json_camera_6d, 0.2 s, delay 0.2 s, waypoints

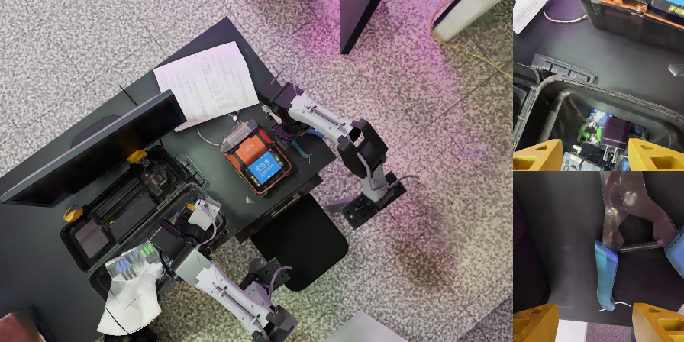R 112 -101 1386, 11 39 92, 77 -62 17, 42. L -152 112 1212, 10 -49 87, 88 45 15, 38. Camera 1429, 0 -11 -99
{"right": {"position": [0.112, -0.101, 1.386], "rotation": [-0.628, -0.687, 0.365, 0.770, -0.615, 0.168], "gripper": 0.042}, "left": {"position": [-0.152, 0.112, 1.212], "rotation": [0.462, -0.748, -0.476, 0.881, 0.448, 0.152], "gripper": 0.038}}

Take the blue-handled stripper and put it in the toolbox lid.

{"right": {"position": [0.118, -0.096, 1.415], "rotation": [-0.561, -0.720, 0.409, 0.810, -0.580, 0.091], "gripper": 0.041}, "left": {"position": [-0.152, 0.113, 1.213], "rotation": [0.463, -0.749, -0.474, 0.882, 0.444, 0.159], "gripper": 0.037}}
